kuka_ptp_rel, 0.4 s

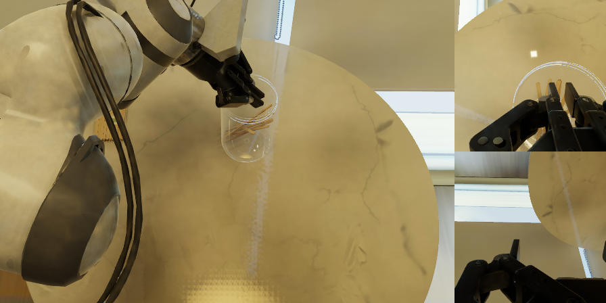R joints -5 -63 -7 -162 -2 126 -10, 342 -362 376, 45 1 -89, -1 100 1, 87. L joints -38 30 20 -103 -64 122 -65, 583 -51 154, -9 -66 -75, -99 13 1, 14. Camera -3 -2 958, 51 0 -86, 0 -100 0

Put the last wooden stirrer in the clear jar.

R: GRIP(87.6)
L: PTP_REL {A1 0.43, A2 -0.03, A3 -0.52, A4 -0.02, A5 0.24, A6 0.24, A7 -0.13}
L: GRIP(14.8)
